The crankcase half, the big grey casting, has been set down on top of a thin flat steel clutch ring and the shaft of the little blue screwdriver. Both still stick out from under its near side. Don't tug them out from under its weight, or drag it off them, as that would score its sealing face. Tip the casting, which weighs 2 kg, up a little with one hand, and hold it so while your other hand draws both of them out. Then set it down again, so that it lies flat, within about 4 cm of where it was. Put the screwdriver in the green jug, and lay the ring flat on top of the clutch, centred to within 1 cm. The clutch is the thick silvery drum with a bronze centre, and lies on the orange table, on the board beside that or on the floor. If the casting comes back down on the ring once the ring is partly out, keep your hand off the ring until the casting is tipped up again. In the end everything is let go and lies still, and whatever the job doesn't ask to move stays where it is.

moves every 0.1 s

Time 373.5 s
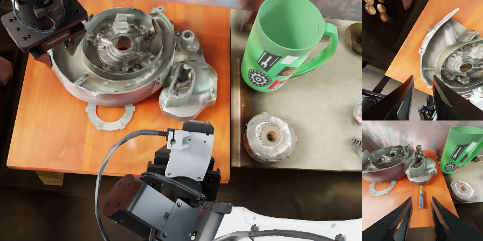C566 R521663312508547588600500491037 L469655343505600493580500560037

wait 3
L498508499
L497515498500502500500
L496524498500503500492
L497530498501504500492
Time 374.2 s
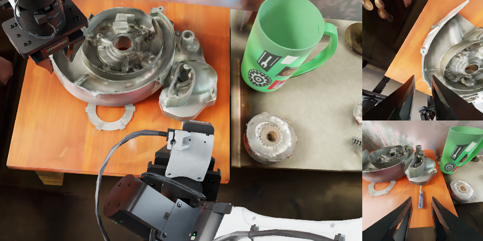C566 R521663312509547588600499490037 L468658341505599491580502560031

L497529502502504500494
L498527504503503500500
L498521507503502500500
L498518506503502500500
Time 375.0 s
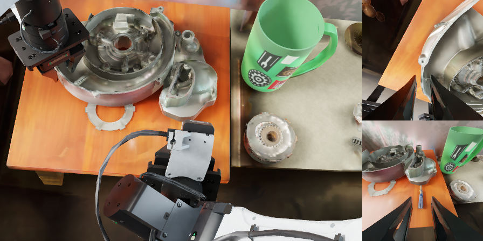C566 R521663312509547588600499490037 L469665342505600492581501559028

L497507501
L497507500
L497505501
L498503502
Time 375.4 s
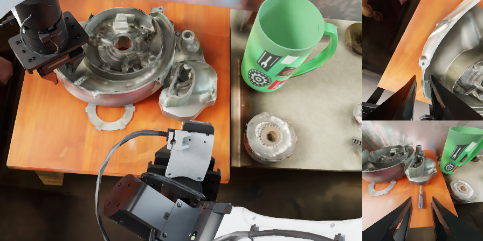C566 R521663312509547588600499490037 L468667342505600492582500558028

L498501502
hold
hold
hold
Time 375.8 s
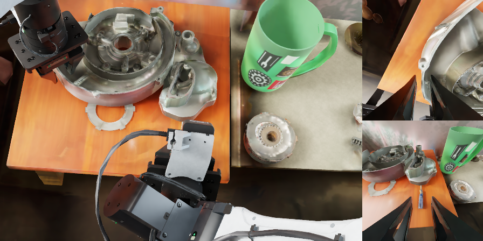C566 R521663312509547588600499490037 L468667342505600493582500557028

hold
L500500499499500500472
L500500499499500500472
L500500499499500500491
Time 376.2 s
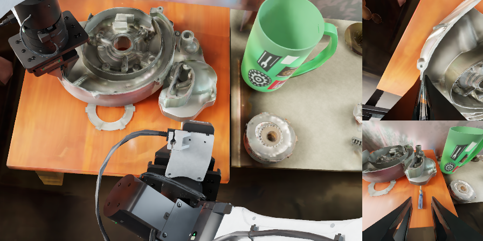C566 R521663312509547588600499490037 L468667343506600493582499558007

L499499498499500501494
L499499498499500501494
L499499498499500501494
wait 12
L500497499499500501494
L500494500498500502494
L501490500497500504494
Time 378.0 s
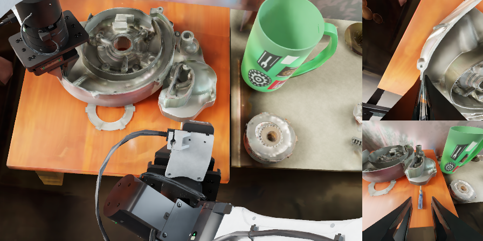C566 R521663312508548588600500491037 L468667343505600492582501557007

L502486501496500505494
L502482501496499506494
L503481501496499506494
L504479500496498505494
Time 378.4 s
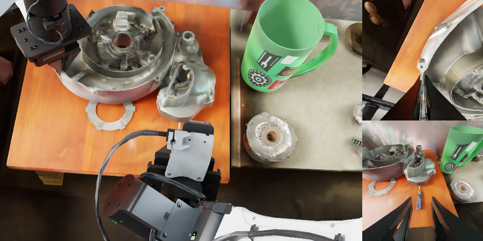C566 R521663312508548588600500491037 L468665344498599487583509556007

L505478499496498505494
L506478498496497505494
L506477497496496505494
R499506500498500500495 L506479496496496504494
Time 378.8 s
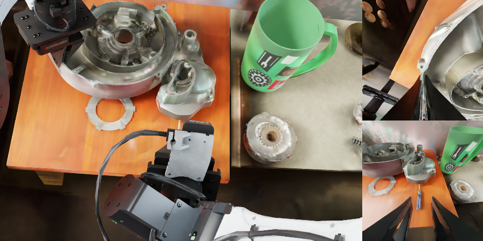C566 R521663312508548587600499491036 L468660345492598483582516554007

R498512500496500500495 L506481496497496503494
R497520500494500501500 L505485495498496502494
R496523500493500502500 L505488495499496501494
R497519502494501503500 L504489495500496500494
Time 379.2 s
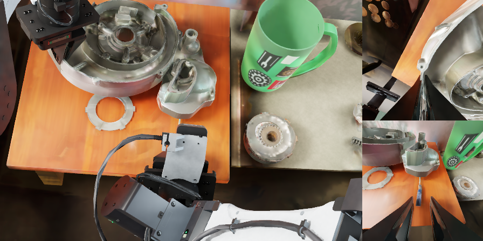C566 R520669311509553584600496492033 L469659345490598481582519554007

R498514503495501504500 L504490496500497500494
R498508503497501504500 L504490496500497500494
R499506502497501504500 L504490496500497500494
R500504501 L504491496500497500494
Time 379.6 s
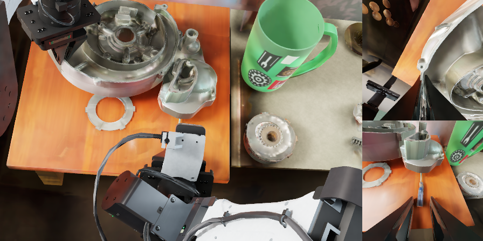C566 R519672312507556582600498492033 L469658345489598481581520555007

R501503501 L503492497
R502503501 L502493499
R502503501 L501494500
R503503500 L501495501
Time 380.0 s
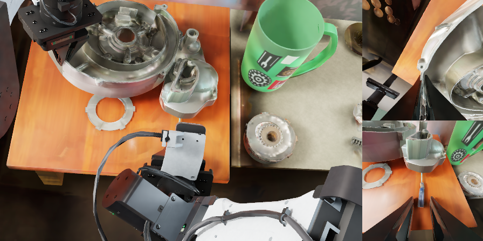C566 R519672312507557582600500492033 L470658344489597480580521556007

R503502500 L501495501
R503502500 L501495501
R503502499 L501496501
R502502499 L501496501
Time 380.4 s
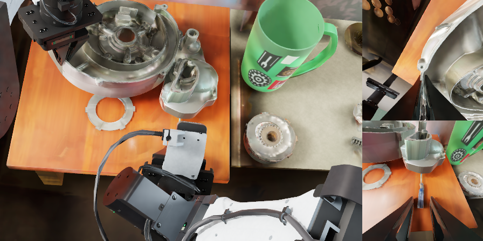C566 R519672312507557582600501491033 L470657344489597480580521557007

R502502498 L501496501
R502502498 L501496501
R502502498 L501497500
R502502498 L501497501
R502502499 L501497500
R502502499 L500497501
R502502499 L500497501
R502502499 L501497501
R501502499 L501497500
R501502499 L501497500
L501497500
L501497501
L500498500
L500498500
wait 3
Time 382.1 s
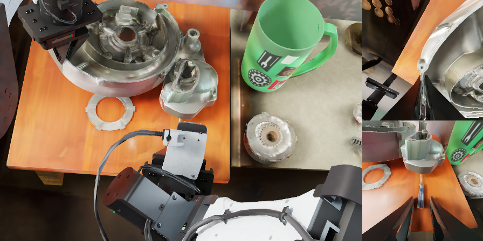C566 R519672312507557582600501491033 L470656344490598481580520557007

hold
hold
hold
R501501499500500499467
R501501499500500499467
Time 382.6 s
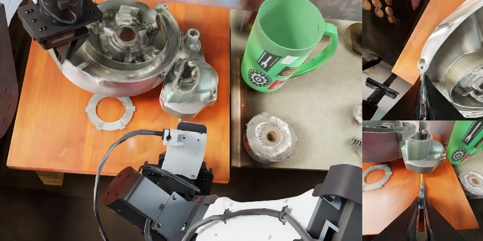C566 R519672313506557582600502491011 L470656344490598481580519557007

R502501499500500498487
R502501499500500498491
R502501499500500498491
R502501499499500498491
R501500493
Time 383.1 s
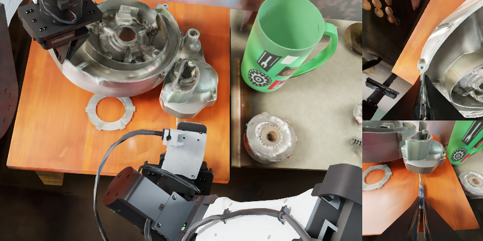C566 R519672313507556582600502491009 L470656344490598481580519557007

R501500488
R500499481
R500498475498499497491
R500497473497500498491
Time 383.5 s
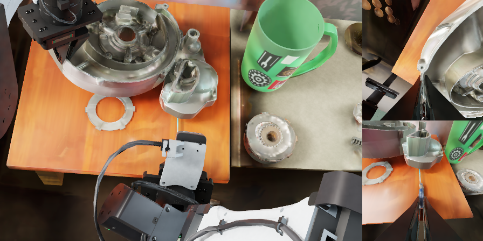C566 R519672308508555583600500491009 L470656344490598481580519557007

R499497472497500500491
R499495473496501501491
R498494472496501501491
R497491472493502502491
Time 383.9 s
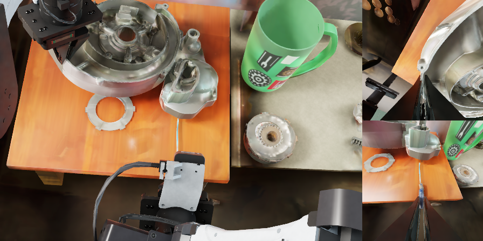C566 R519672300508557582600497493009 L470656344490598481580519557007

R496487472492502503491
R496470479487503505491
R495454484483503506491
R494437491480502507491
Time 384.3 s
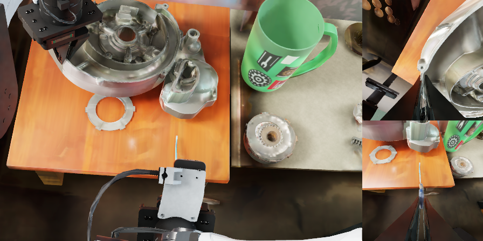C566 R517666293507569572600500491009 L470656344490598481580519557007

R497427497480501504491
R511430505481496500491
R521434511483491497491
R536442523487484496491
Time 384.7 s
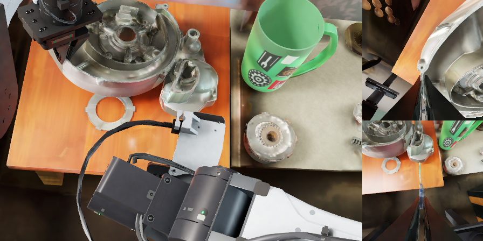C566 R521647297506583555599502486009 L470656344490598481580519557007

R541445532492477497491
R543447539495472498491
R538446542498467499491
R533443546500463500491
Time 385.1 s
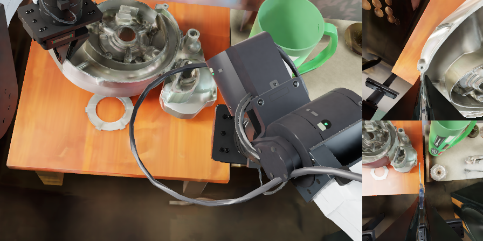C566 R540635309503590543600500494009 L470656344490598481580519557007

R531443549502462501491
R530447551503463501491
R530452551503464500491
R530465550502469499491
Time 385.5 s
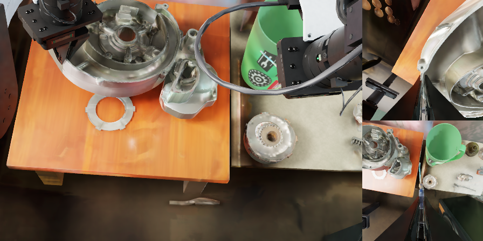C566 R555626325491594533599503517009 L470656344490598481580519557007

R531470550503475498491
R531482550501482497491
R533490551500487496491
R528492544501490495491
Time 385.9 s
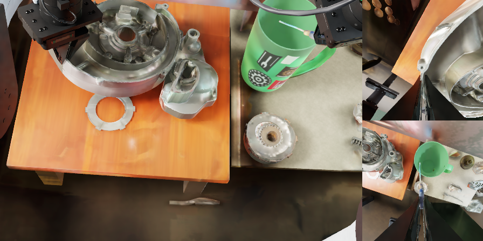C566 R566626342487596525596506529009 L470656344490598481580519557007

R524490536502492495491
R513484521504494496491
R507481513506496496491
R503480506507497496491
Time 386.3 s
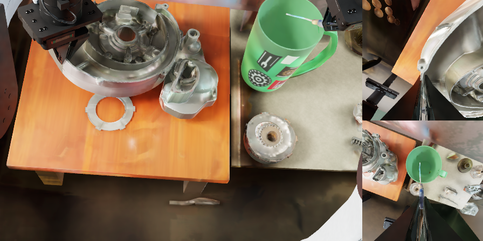C566 R570628347486597521594506532009 L470656344490598481580519557007

R503481506507497496491
R503481508508497496491
R503480508508498496491
R503482508507498496491
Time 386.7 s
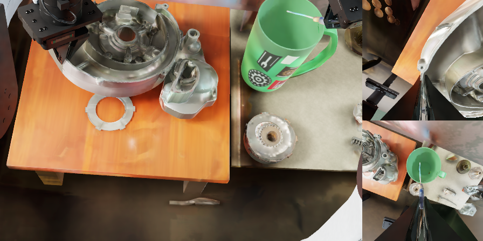C566 R570626348487596523594505534009 L470656344490598481580519557007

R503486505506499497491
R502491502504499497491
R501494501503500498491
R501494501503500498491
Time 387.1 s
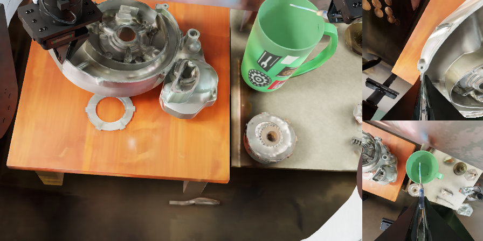C566 R571624348488596525594503535009 L470656344490598481580519557007

R500495500
R500497500
hold
R500502501
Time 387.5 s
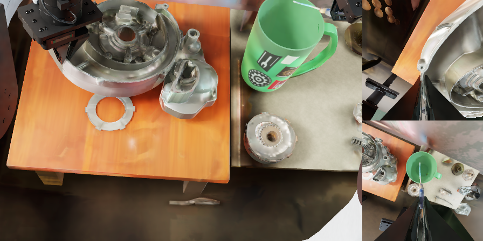C566 R571623348489596527594501535009 L470656344490598481580519557007

R500503501
R500503501
R500503501
R500503501
R500503500
R500503500
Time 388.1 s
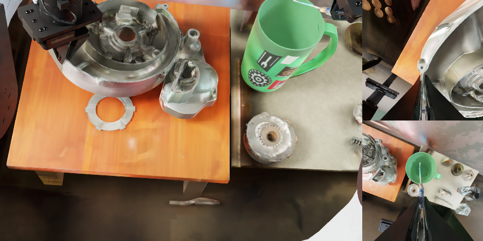C566 R571623348489596527594501535009 L470656344490598481580519557007

R500502500
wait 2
R498511503496500499491
R497521506492500498491
R496535510487501496491
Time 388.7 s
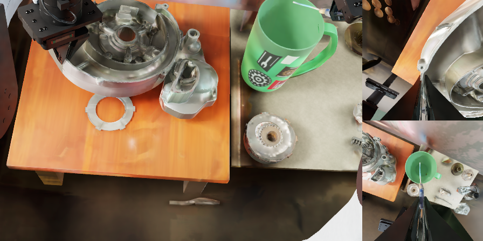C566 R570625349491596525593500536009 L470656344490598481580519557007

R494549514482501495491
R495553515481502494491
R497549515483503494491
R500542514487503493491
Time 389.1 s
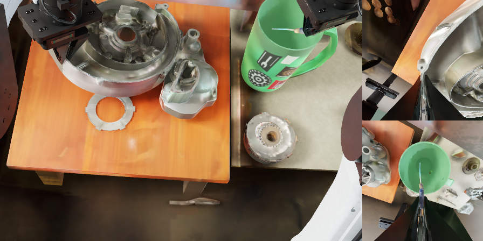C566 R567640352494599508593503537009 L470656344490598481580519557007

R501539513489503494491
R500540512489503494491
R500541512490503495491
R500538512492503495491
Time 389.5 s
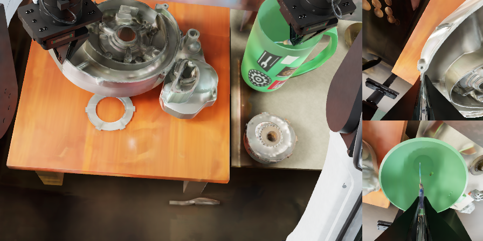C566 R567653356499600496593502536009 L470656344490598481580519557007

R500535510494502496491
R500527509496502497491
R500522508497502498491
R501516505497502498491
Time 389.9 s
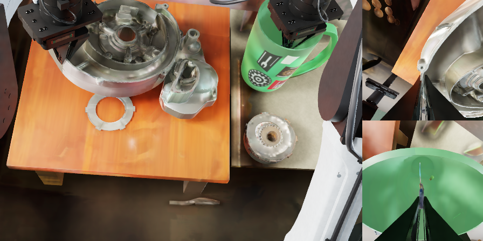C566 R566660358501600494593501536009 L470656344490598481580519557007

R501512503497502498491
R501510501496502498491
R500509501496502499491
R500509500496502499491
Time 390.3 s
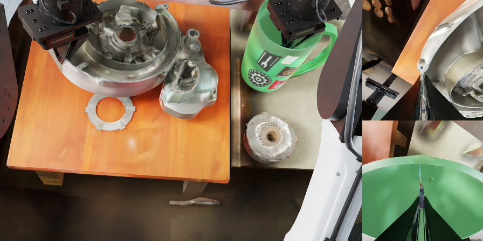C566 R566661359501600495594501535009 L470656344490598481580519557007

R500508500496501499491
R500507497496501499491
R500504496497501500491
R500500496
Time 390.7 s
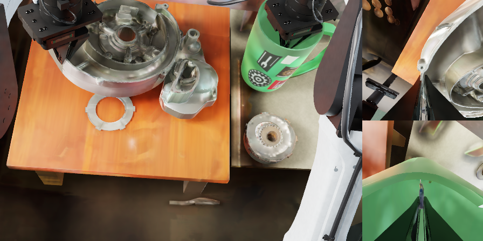C566 R566663360502600493594500535009 L470656344490598481580519557007

R500499496
R500499496
R500500496
R500501497
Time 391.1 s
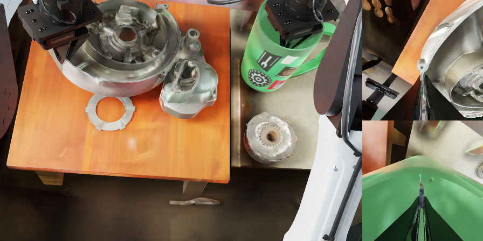C566 R566663359502600492594501534009 L470656344490598481580519557007

hold
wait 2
R500501499500500500514
R500501499500500500513
R500501499500500500511
